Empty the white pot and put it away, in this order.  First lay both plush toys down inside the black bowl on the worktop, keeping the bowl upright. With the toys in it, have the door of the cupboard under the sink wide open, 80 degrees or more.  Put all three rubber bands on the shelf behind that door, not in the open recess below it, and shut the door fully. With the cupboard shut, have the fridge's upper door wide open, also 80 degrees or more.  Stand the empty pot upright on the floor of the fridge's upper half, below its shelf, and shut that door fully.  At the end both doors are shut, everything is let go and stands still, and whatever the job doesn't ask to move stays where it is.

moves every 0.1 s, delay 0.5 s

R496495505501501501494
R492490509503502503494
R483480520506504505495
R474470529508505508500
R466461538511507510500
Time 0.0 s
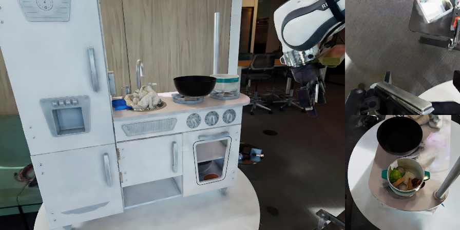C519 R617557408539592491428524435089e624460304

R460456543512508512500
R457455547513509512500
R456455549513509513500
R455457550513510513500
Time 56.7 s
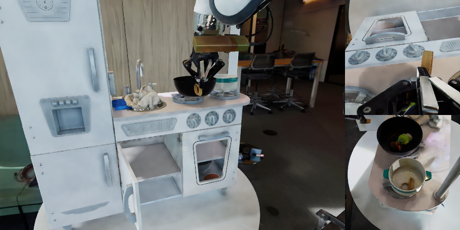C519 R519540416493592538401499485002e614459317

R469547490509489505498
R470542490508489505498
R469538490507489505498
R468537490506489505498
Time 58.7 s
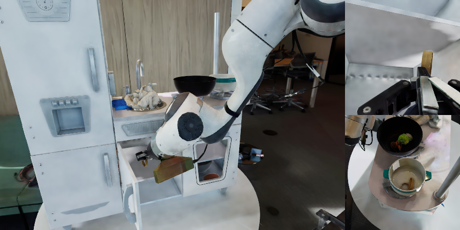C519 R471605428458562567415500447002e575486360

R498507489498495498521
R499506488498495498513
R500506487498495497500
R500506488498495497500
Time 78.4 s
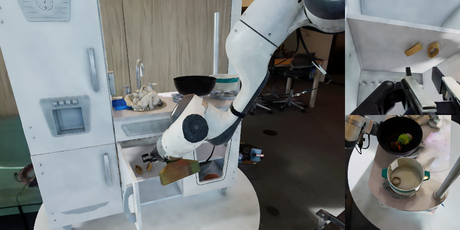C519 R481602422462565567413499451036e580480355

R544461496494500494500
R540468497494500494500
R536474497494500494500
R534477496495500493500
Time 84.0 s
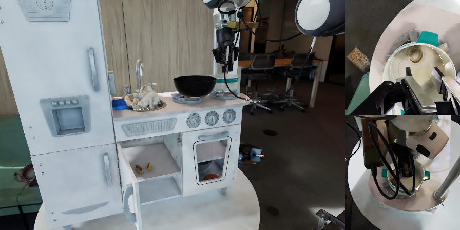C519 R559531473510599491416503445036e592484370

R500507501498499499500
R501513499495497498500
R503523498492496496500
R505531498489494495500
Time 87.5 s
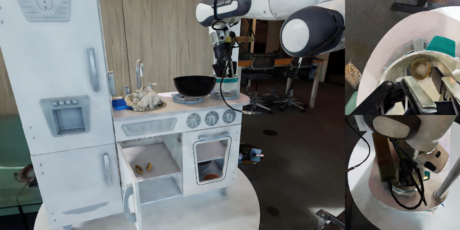C519 R561545471518596477421500439036e589495377

R497507500
R497504500
R497502499
R497502499
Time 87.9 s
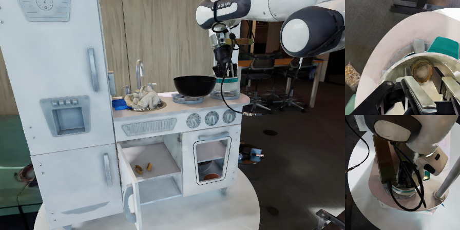C519 R561548471518595476420500439036e589494377

R497502499
R497502499502500501465
R498502499501500500465
R498502499501500500467
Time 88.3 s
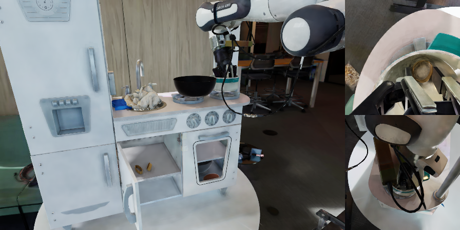C519 R561549471517596476420499439036e589494377

R499502499500500500472
R500502500500500500472
R501502501500501499472
R501502501
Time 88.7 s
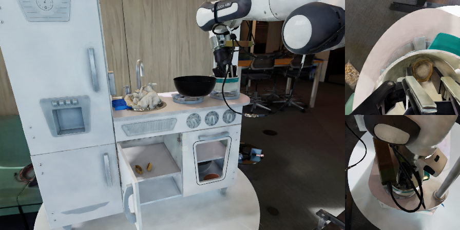C519 R561549471517596477421500439029e589493376

R501502501
R501502501
R501502501
R501496501
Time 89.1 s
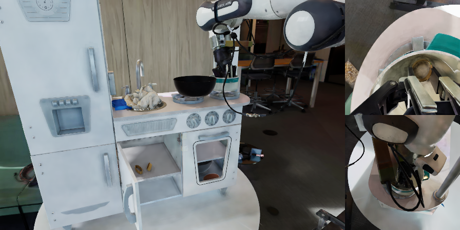C519 R560549470516596478421499439029e589491375

R501490501
R500481502
R500473502501500500490
R499463505504500501490e502503503
R499458506507500502490
R499452507510500504490
R500446505511500504490
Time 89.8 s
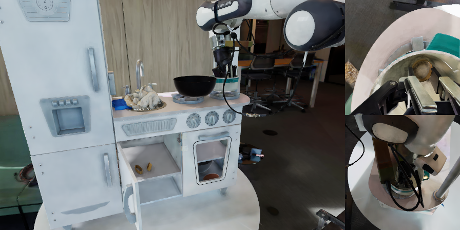C519 R560549470517596478420500439029e589491375

R500449505511500504490
R500455503510500504490
R500470502508500502490
R501483500505500501490
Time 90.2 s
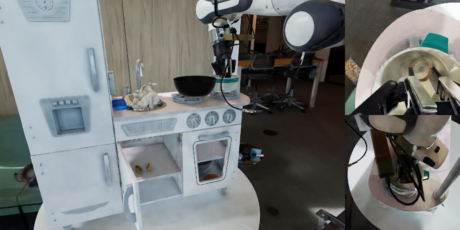C519 R559542471516597481421501439029e589491375

R502491500
R502494500
R503493501
R503492501
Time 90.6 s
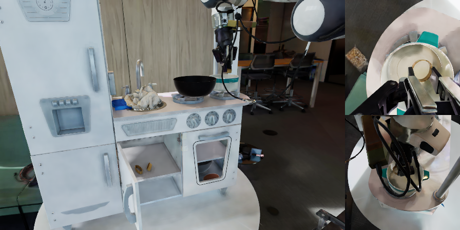C519 R558529473511599490421503439029e591487372

R502491500
R501493499
R500496499
hold
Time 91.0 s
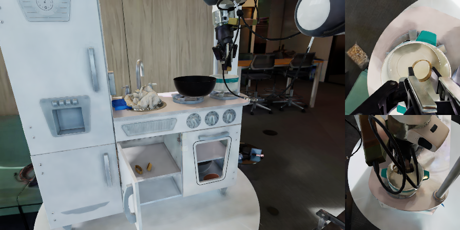C519 R558528473511599492420504439029e591485370

hold
R500502501
hold
hold
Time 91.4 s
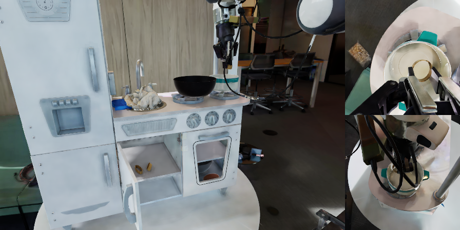C519 R559525473511599494420505440029e592484369

hold
hold
R498500496501502500490
R496500492501503501490
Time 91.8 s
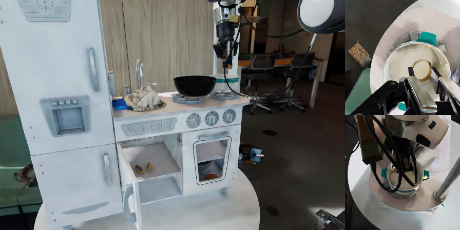C519 R559526472511599494421505440029e592483369

R492500480503505502490
R490499470504507503490
R486498454505510504490
R484498440506513505490
R481500428508515506490
R481502420509517506490
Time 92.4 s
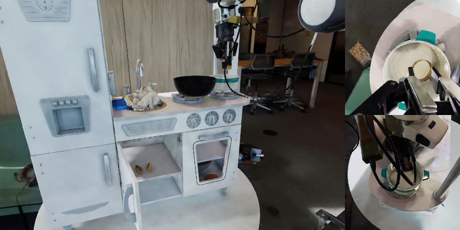C519 R558526472510599495419506441029e592482367

R480504415510517507490
R480505414510517507490
R479509416511517508490
R478511420512516508490
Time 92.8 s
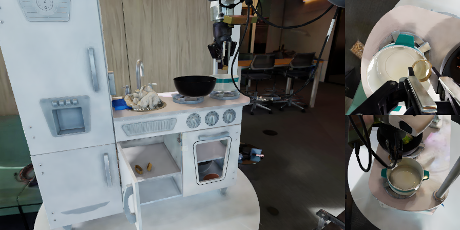C519 R550525462507600502412507453029e596471352

R475520428513514508490
R473527435514512508490
R471538448515508507490
R470545458516505507490
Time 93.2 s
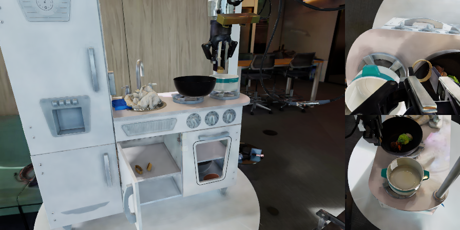C519 R542525443503599511405506468029e605462335

R470553471516501506490
R470557480516498506490
R470559489515495505490
R469559495515494504490
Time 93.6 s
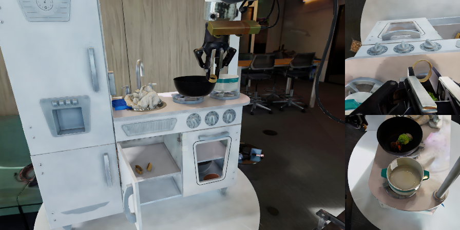C519 R531531423497597525402502482029e616459321

R469557501513494504490
R469556505512494504490
R470551507510495503490
R471547509509496503490
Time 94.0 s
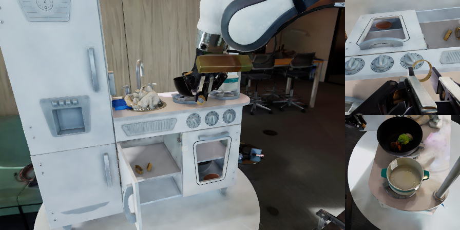C519 R519549412490590543402498481029e616459317

R470544510509496503490
R468540512510497504490
R464542516510497504490
R461545520509497504490
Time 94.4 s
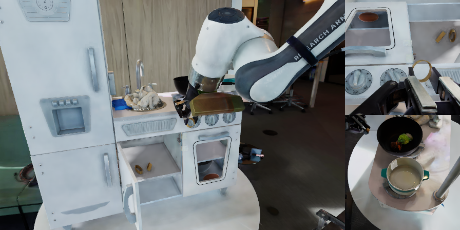C519 R512564410484583554404499474029e610459320

R460549529509497504490
R458553536509498503490
R458553545508499503490
R458553551506500503490
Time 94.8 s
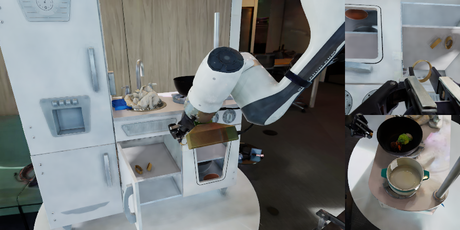C519 R506579408479576561405500467029e601461329

R461548555504501502490
R465544557503502502490
R471537555503502502490
R475531552503502502490
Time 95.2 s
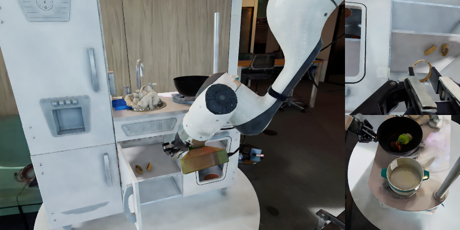C519 R498595413473570566408500462029e589469342

R479525546503502502490
R482519540502503502490
R486511532502502502514
R489505525502502501512
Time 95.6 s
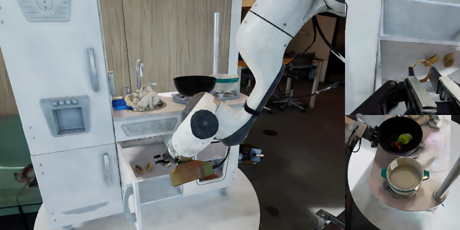C519 R491608422472569567408501461029e580478353

R492501520502502501512
R494499518502502501506
R495498517
R495498517
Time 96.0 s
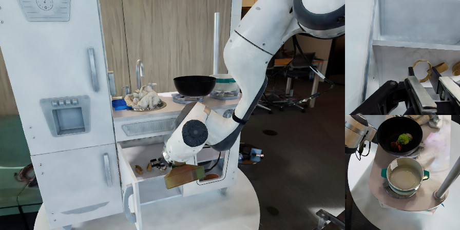C519 R487616430472569567408500461029e575486360

R497499515
R499501511
R500502506
hold
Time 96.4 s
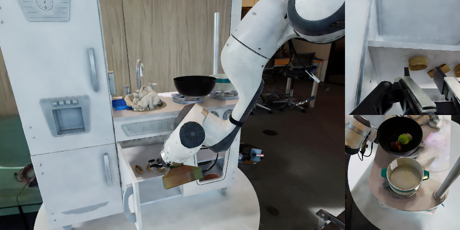C519 R486617432472569567408500462041e574489362

hold
R500498498
R500498498
R500498498
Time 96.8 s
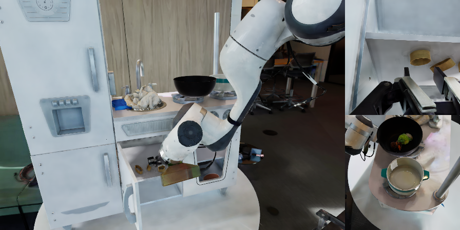C519 R485617436472568568407499463041e574490363

R500498498
R500498498
R501498499
R501498499
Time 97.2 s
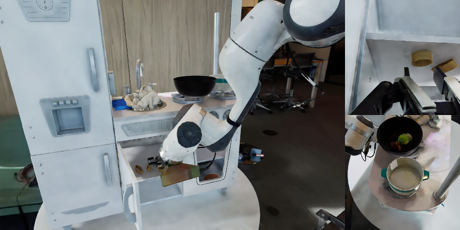C519 R485617437473567569407500463041e573490363

R502498499
R502498500
R504493494500500500495
R506487488500500500495
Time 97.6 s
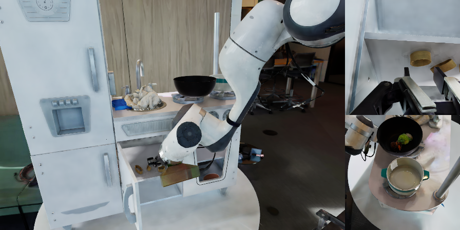C519 R485617436473567569407500463041e573490363

R511478478500500500495
R516470470
R521459459
R525450451
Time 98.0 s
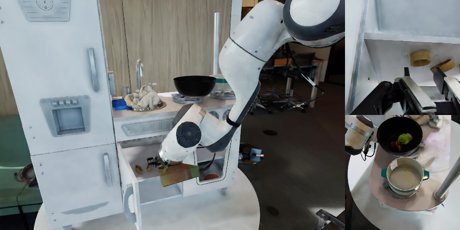C519 R485617436473567569407500463040e573490363

R524444445500504499500
R523441442500506499500
R517441441499510498493
R512442442498512498493
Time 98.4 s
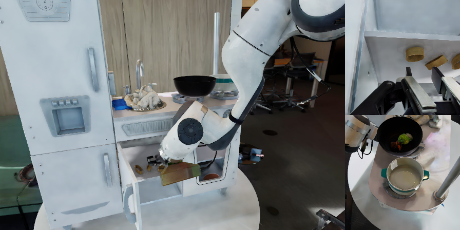C519 R485613431472568568407499463035e576486359

R505445444496515498485
R500447446495516498491
R495449447494518498483
R490450448494519498491
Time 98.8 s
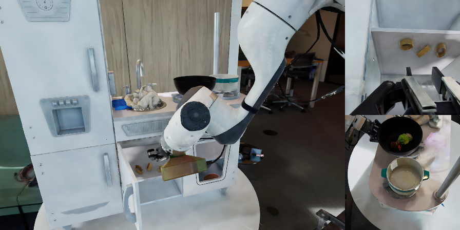C519 R488598416475569567406498467035e582474348

R479454450494520499483
R468458452493522500491
R454470456493523501493
R442481460493524501500
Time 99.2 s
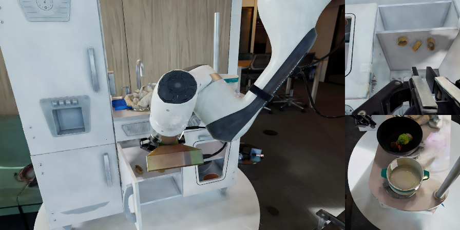C519 R488580397489574566401499485017e589466334

R434501467494524502500
R431517473494524502500
R439538482495522502500
R449552488496519502500
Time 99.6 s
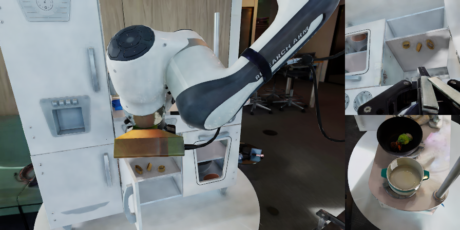C519 R484567382502578563400500503000e588465328

R467559498498514502500
R482559505499510502500
R498547511501506502500
R506536515502503503500
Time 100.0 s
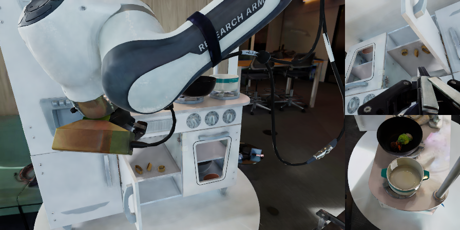C519 R469563370514581557402501522000e576472331

R515520519503500504500
R523509522504498505500
R532501528504494505500
R539495532504491505500
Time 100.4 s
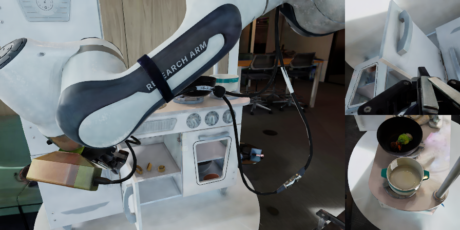C519 R463580367521584551406504532000e562483335

R545493538504487504500
R549492543504484504500
R547493549504483504500
R545493551503482503500
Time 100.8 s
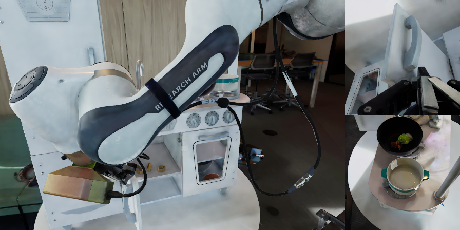C519 R467589370521584549405505532000e563483337

R538493553503482503500
R532494554502482503500
R523494552502482502500
R516495550502483502500
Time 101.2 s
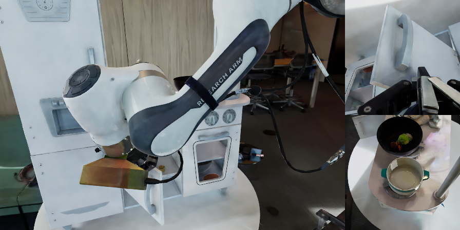C519 R480589381512584552402503519000e575474337

R509495544502485502500
R503496540502486502500
R499497534502488502500
R496497530501489502500
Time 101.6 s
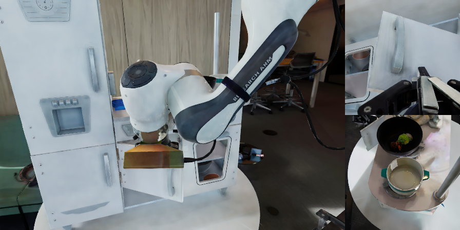C519 R489588396504584554400502504000e584469338

R493499525501491502500
R491500523501493502500
R489501521501494502500
R487501521501495502500
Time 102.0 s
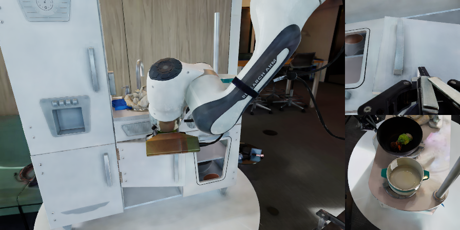C519 R493587409496584554400502491000e587468340

R488502517501496503500
R489503514501497503500
R490503510501497503500
R490503509501497502500
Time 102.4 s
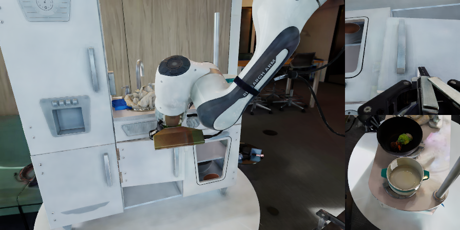C519 R494586416493584554401502483000e588468342

R491502508501498502500
R491502508501498502500
R493502507
R495502505
